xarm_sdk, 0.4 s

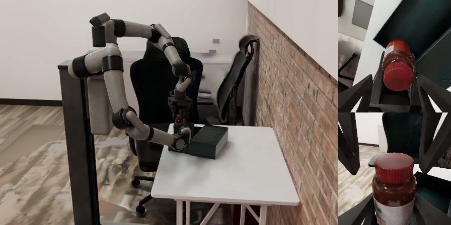R 351 91 140, -33 94 -7, 94 33 0, 43. L 348 89 194, -2 -1 -100, 92 40 -3, 55. Camera 515 -1744 881, -11 93 -34, 99 12 0
right.set_servo_cartesian([350.9, 91.5, 139.9, 176.6, -86.0, 112.5])
right.set_gripper_position(410)
left.set_servo_cartesian([348.1, 88.9, 194.4, -178.5, -0.1, 113.3])
left.set_gripper_position(520)

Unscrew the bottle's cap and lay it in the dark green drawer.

right.set_servo_cartesian([351.2, 91.3, 140.2, 174.6, -85.9, 114.6])
right.set_gripper_position(0)
left.set_servo_cartesian([351.1, 90.3, 192.7, -179.7, 0.2, 113.0])
left.set_gripper_position(0)
